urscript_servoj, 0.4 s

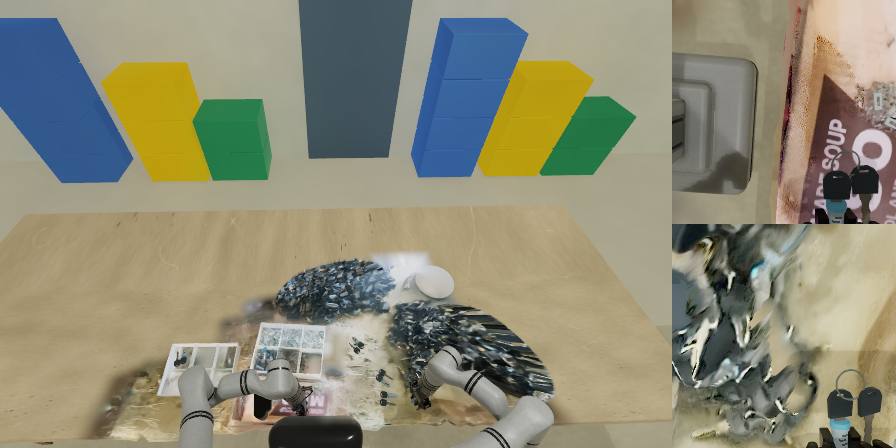R joints 26 59 -124 -102 -100 -76 285, 249 -319 14, -3 6 -100, -93 -37 0, 15. L joints -56 -98 128 107 117 95 1, 236 56 31, 1 -14 -99, 100 9 0, 15. Camera -42 -28 1208, 68 -3 -73, -3 -100 1
servoj([0.4589, 1.0331, -2.1654, -1.7720, -1.7397, -1.3274, 4.9749]) # right
rq_move(196) # right
servoj([-0.9823, -1.7126, 2.2278, 1.8724, 2.0504, 1.6494, 0.0101]) # left
rq_move(195) # left

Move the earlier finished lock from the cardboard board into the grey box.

servoj([0.4673, 1.0103, -2.1493, -1.7886, -1.7134, -1.3458, 4.9582]) # right
rq_move(255) # right
servoj([-0.9976, -1.7048, 2.2073, 1.8863, 2.0293, 1.6706, -0.0129]) # left
rq_move(255) # left
